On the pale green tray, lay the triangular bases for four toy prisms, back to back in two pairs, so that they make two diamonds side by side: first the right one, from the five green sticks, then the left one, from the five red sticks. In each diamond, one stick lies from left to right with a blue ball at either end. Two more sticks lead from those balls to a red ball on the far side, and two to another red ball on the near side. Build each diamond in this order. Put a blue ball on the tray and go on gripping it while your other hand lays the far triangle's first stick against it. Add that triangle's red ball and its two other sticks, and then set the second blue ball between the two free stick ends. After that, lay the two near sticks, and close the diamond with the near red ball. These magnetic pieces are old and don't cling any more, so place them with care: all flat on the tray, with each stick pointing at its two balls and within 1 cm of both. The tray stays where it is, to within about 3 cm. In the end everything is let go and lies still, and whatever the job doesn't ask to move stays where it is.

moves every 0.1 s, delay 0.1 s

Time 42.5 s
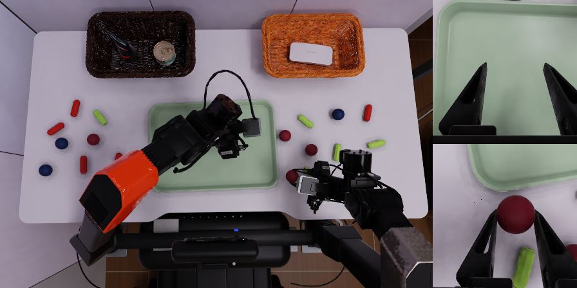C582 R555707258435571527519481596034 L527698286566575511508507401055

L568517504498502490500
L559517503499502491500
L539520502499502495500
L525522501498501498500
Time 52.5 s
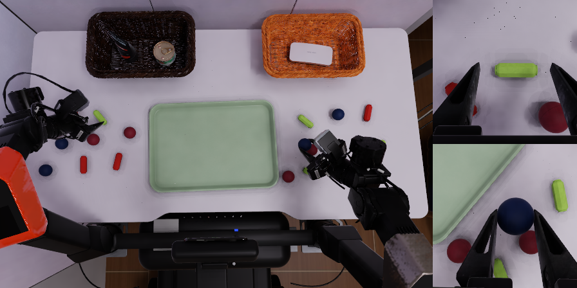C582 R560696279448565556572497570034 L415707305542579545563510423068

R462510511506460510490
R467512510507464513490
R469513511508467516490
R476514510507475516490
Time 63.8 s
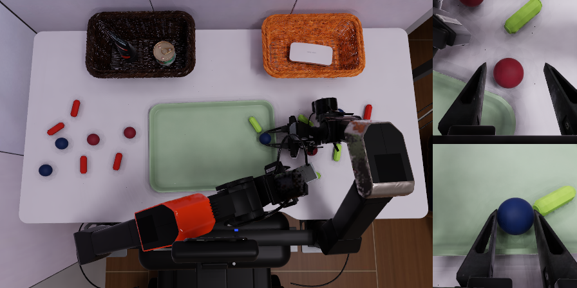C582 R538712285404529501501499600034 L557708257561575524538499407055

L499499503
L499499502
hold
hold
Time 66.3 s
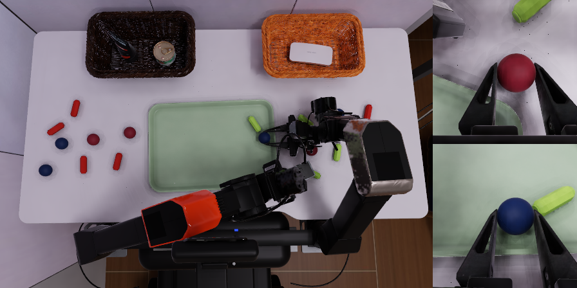C582 R537712286404527501501500600034 L556716259557579524539500408035

L500485500501500498466
L500473500501500495490
L501462500502500493490
L496462509502495493490
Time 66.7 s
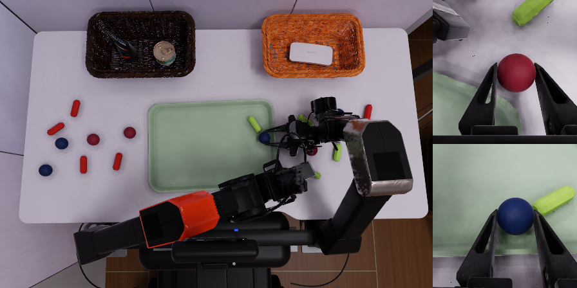C582 R537712286404527501501500600034 L556711259558577525539500408035

L491468517502490495490
L480477534501481496490
L473483546501475497490
L466488558501469497490
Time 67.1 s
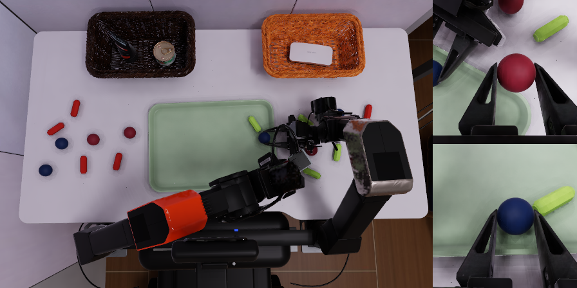C582 R537712286404527501501500600034 L551702267557573537556499417035

L464489563501466497490
L462496564500465497490
L463501564500465497490
L467508555500470498490
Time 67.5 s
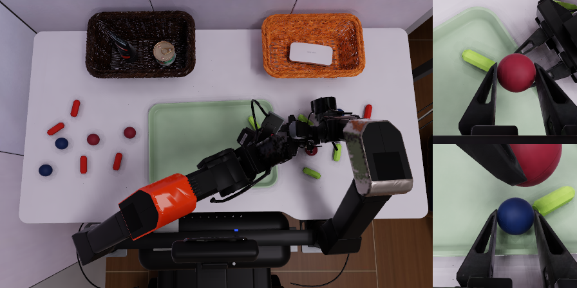C582 R537712286404527501501500600034 L537698291537570561588495452035

L472512547500475499490
L482515531499483501490
L490517520499490502490
L496517509499495502490
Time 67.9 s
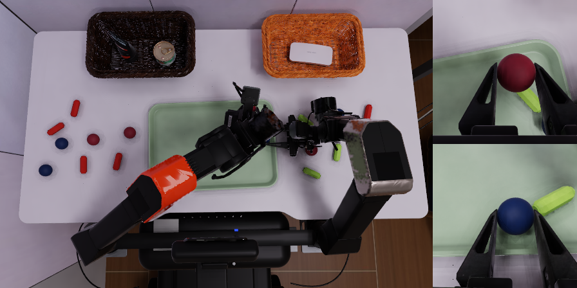C582 R537712286404527501501500600034 L526701308517570569598494482035

L499514502499498502490
L500507499
hold
hold
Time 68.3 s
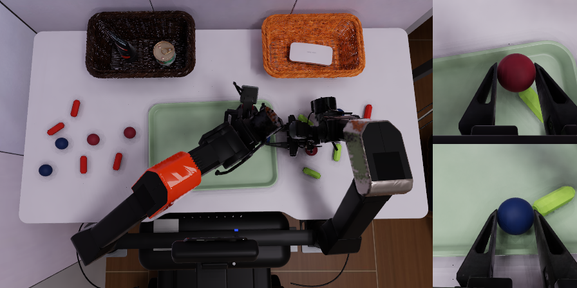C582 R537712286404527501501500600034 L526706309514571569599495485035

hold
L501504499500501501490
L502509498499501502490
L502514498498501503490
L502519498498501503490
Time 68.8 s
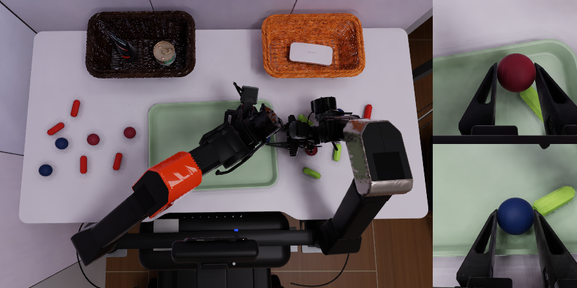C582 R537712286404527501501500600034 L526708309513572568599497484035

L501518498499501503490
L501514498
L501508499499501502490
L501504499
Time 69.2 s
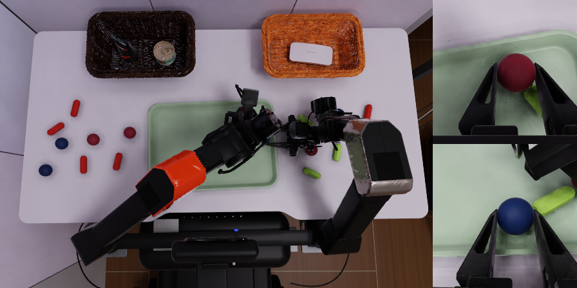C582 R537712286404527501501500600034 L526713309511573567599499484035

L501502499
hold
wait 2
L501500499500500500516
L501500499500500500516
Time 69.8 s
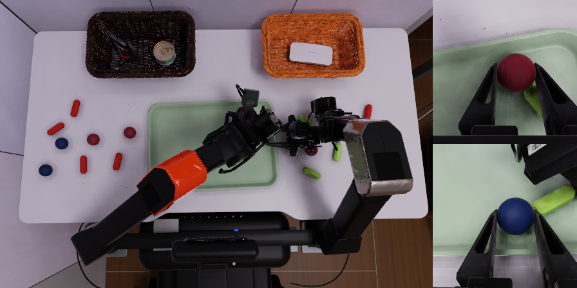C582 R537712286404527501501500600034 L526714309511574567599500484035

L501492499501500499514
L501485499501500497500
L501473500503500496500
L501463500504500494500
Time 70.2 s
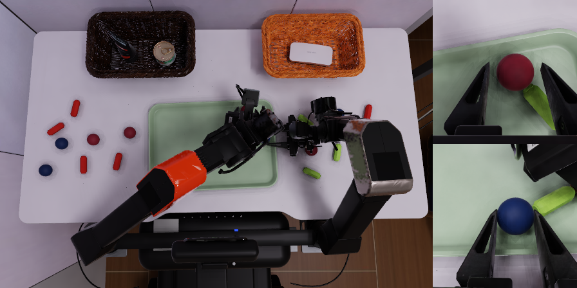C582 R537712286404527501501500600034 L526712309512573567599499484049

L501464500503500494500
L500467500503500495500
L500480500502500497500
L500490499
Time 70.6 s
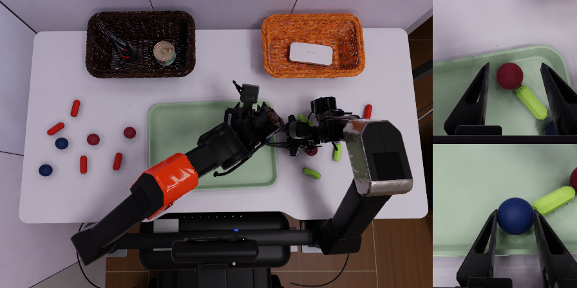C582 R537712286404527501501500600034 L526701309516570570598494484049

L500496499
L500498499
hold
hold
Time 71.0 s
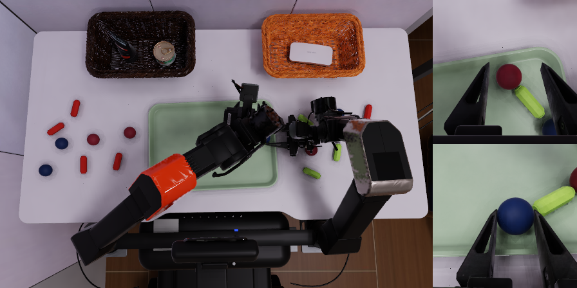C582 R537712286404527501501500600034 L526699309516569570598493484049

R500500501500500500516
R500499501500500500516
R500492501503500501514
R499479501507500503500
R500467501511500502500
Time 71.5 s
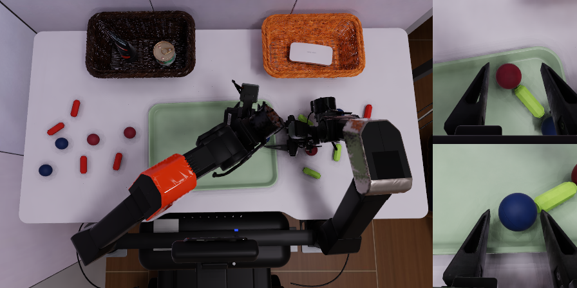C582 R537713286404528501501500600048 L526699309516569570598494484049

R500459501514500502500
R504462497512502497500
R507468493510504492500
R516477486506509484500
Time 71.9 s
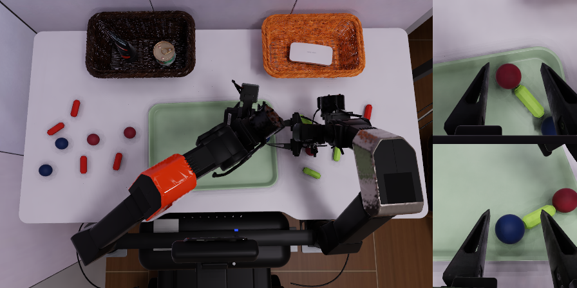C582 R538703286405531506502486599049 L526699309516569570598493484049

R524483480502513478500
R535487471501517474500
R541488466502520472500
R547493461501523471500
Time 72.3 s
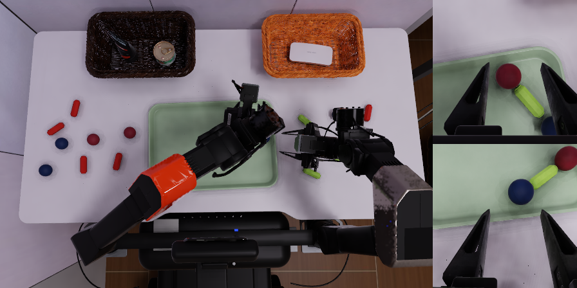C582 R550701279425562523516484597049 L526699309516569570598493484049

R549496458501524471500
R544499460500521476500
R538500463500518481500
R526506474497513487500
